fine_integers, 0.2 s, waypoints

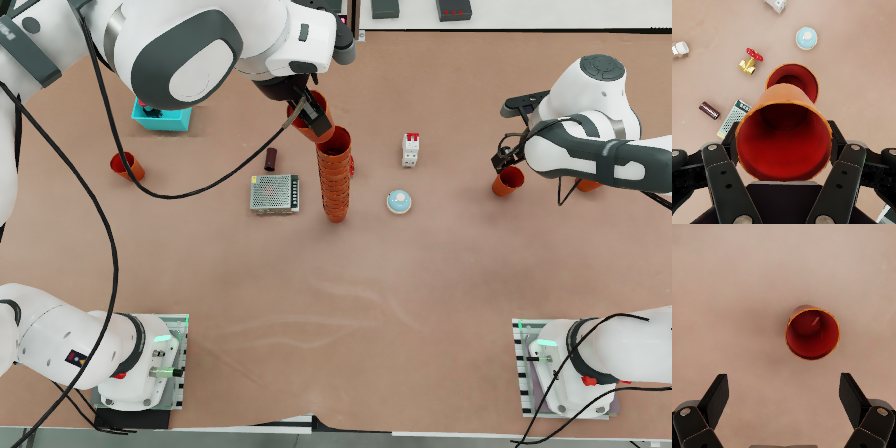R 417 -394 167, 0 1 -100, 23 -97 -1, 88. L 341 82 502, 13 -23 -97, -83 -56 2, 67. Camera -39 29 1061, 32 2 -95, 1 -100 -1
41659,-39412,16721,-31124,-3603,-69,8811,34062,8241,50195,26402,-13887,3384,6748

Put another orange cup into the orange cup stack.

43104,-41767,12605,-31175,-3358,90,8860,34640,5355,49017,26742,-13503,3507,2754
